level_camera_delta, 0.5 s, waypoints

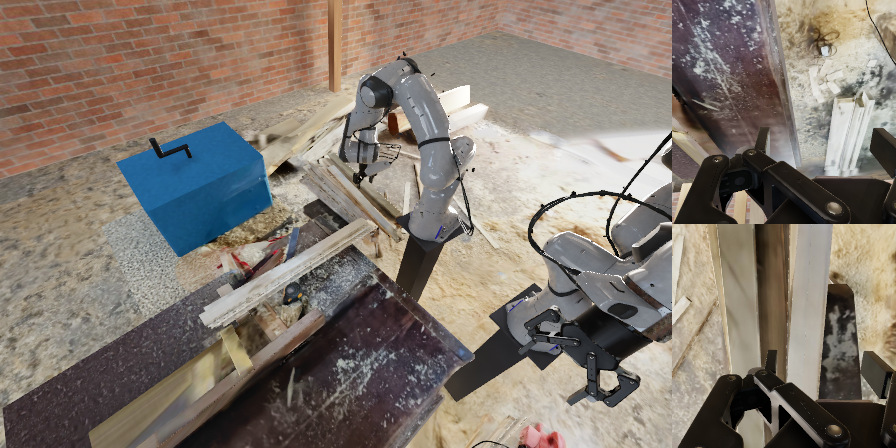R 157 1086 1210, 1 100 -2, -85 0 -53, 77. L 366 571 141, -41 87 -26, 52 -1 -85, 89. Camera 967, 0 76 65, 100 0 0

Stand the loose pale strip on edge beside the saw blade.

R496569513502501501501
